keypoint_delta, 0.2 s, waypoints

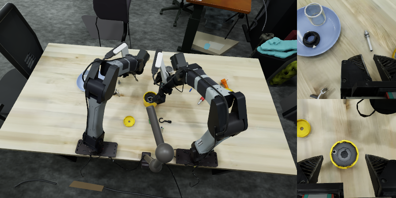R 41 711 464, -64 76 12, 17 -2 99, 92. L -165 768 652, -62 60 51, 65 3 76, 26. Camera 846, 2 87 50, 100 -2 0

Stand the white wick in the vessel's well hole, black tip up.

R500500500499500496501500504 L504502526491503488503508490
